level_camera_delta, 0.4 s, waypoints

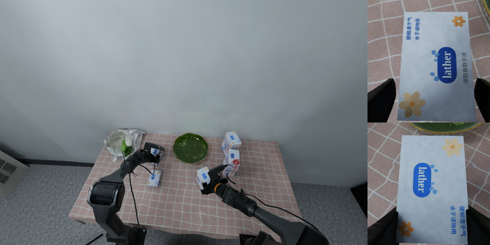R 139 835 289, -24 82 52, 91 -1 42, 56. L -192 873 467, 19 82 55, 94 1 -34, 78. Camera 962, 0 76 65, 100 -1 0

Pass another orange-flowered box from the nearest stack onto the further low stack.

R501469511503480498460 L517454477502515502522
